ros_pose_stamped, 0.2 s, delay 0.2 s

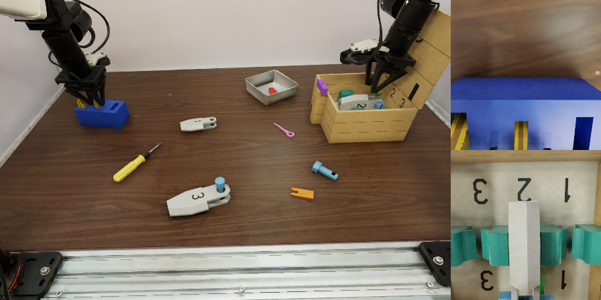R 414 -350 101, 0 21 -98, 100 0 0, 33. L 430 355 72, 19 -4 -98, -19 -98 1, 27. Camera -215 10 454, 75 1 -66, -1 -100 -3
right_pose: {position: {x: 0.4141, y: -0.3498, z: 0.1008}, orientation: {x: -0.705, y: -0.702, z: -0.074, w: 0.073}}
right_gripper: {position: 0.0329}
left_pose: {position: {x: 0.4296, y: 0.3552, z: 0.0725}, orientation: {x: 0.991, y: -0.097, z: 0.097, w: 0.012}}
left_gripper: {position: 0.0266}

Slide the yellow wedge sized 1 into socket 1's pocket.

right_pose: {position: {x: 0.4141, y: -0.3498, z: 0.1001}, orientation: {x: -0.705, y: -0.702, z: -0.074, w: 0.073}}
right_gripper: {position: 0.0328}
left_pose: {position: {x: 0.4324, y: 0.3547, z: 0.0732}, orientation: {x: 0.991, y: -0.093, z: 0.100, w: 0.014}}
left_gripper: {position: 0.0254}
